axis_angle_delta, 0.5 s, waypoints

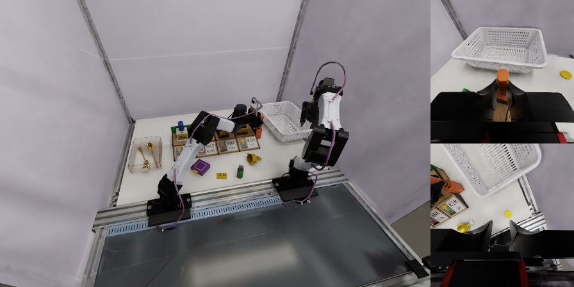R 179 -416 228, 50 -26 -82, -46 -89 0, 44. L 383 -271 128, 25 -96 -9, -97 -25 -3, 20. Camera -432 176 756, 72 -14 -68, -19 -98 0

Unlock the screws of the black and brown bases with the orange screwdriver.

right position: 0.0 0.1 0.1; rotation: -0.12 -0.01 -0.99 0.4; gripper: 4.4
left position: -0.2 0.2 -0.7; rotation: -0.29 0.95 -0.06 0.6; gripper: 0.0
